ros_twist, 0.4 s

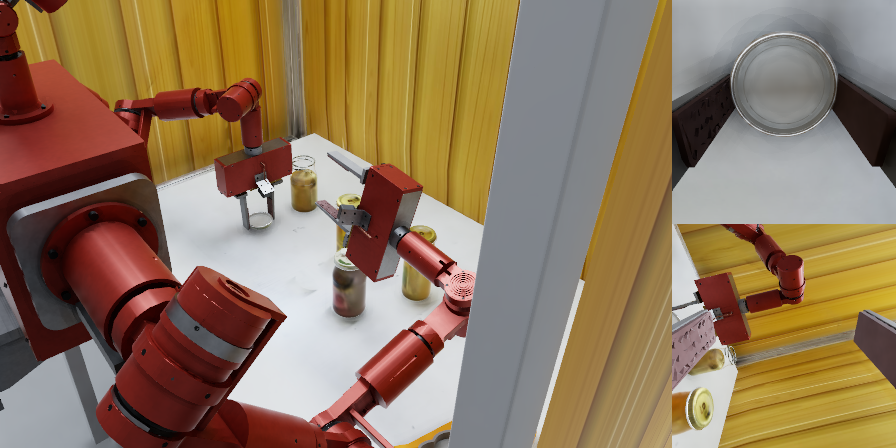R 413 -33 280, 0 100 8, 21 -8 97, 85. L 452 286 20, 0 1 -100, -100 0 0, 57. Camera -122 -747 815, 50 65 -57, 79 -61 0

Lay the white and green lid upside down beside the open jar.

right_twist: {linear: {x: 0.000, y: 0.000, z: 0.000}, angular: {x: 0.00, y: 0.00, z: 0.00}}
right_gripper: {position: 0.085}
left_twist: {linear: {x: 0.001, y: -0.002, z: -0.004}, angular: {x: 0.02, y: -0.01, z: 0.02}}
left_gripper: {position: 0.080}
